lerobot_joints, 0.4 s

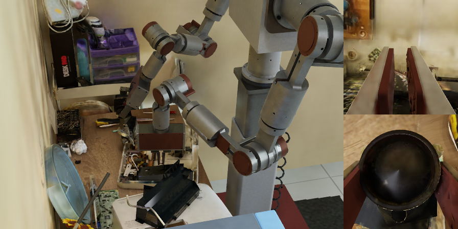R joints 116 -89 -124 -97 -7 96 46, 438 -174 145, 50 -11 -86, -23 -97 -1, 44. L joints -99 -100 152 -90 -10 93 36, 343 36 70, -2 -20 -98, -99 16 -1, 8. Torso joints 168. Base. Camera 568 1348 1158, -16 -81 -56, -98 20 0
{"right_j1.pos": 115.6, "right_j2.pos": -88.9, "right_j3.pos": -124.1, "right_j4.pos": -96.9, "right_j5.pos": -6.8, "right_j6.pos": 96.0, "right_j7.pos": 45.7, "right_grip.pos": 52, "left_j1.pos": -99.3, "left_j2.pos": -99.5, "left_j3.pos": 151.6, "left_j4.pos": -89.8, "left_j5.pos": -10.3, "left_j6.pos": 93.0, "left_j7.pos": 35.7, "left_grip.pos": 9, "t1.pos": 167.9, "forward.pos": 0.0, "left.pos": 0.0, "turn_left.pos": 0.0}

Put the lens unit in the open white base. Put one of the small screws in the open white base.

{"right_j1.pos": 109.6, "right_j2.pos": -87.3, "right_j3.pos": -126.7, "right_j4.pos": -101.3, "right_j5.pos": -9.4, "right_j6.pos": 95.2, "right_j7.pos": 49.0, "right_grip.pos": 0, "left_j1.pos": -98.0, "left_j2.pos": -99.6, "left_j3.pos": 151.7, "left_j4.pos": -83.1, "left_j5.pos": -9.2, "left_j6.pos": 86.0, "left_j7.pos": 37.1, "left_grip.pos": 0, "t1.pos": 167.9, "forward.pos": 0.0, "left.pos": 0.0, "turn_left.pos": 0.0}
